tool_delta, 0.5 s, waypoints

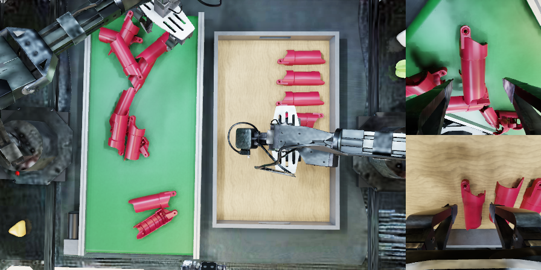R 197 829 11, 27 96 0, 2 0 100, 47. L -125 778 257, -16 97 -21, 74 -3 -67, 57. Camera 885, -3 100 3, 100 3 0

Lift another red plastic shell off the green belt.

R533510430491511483512 L508497543496488501499
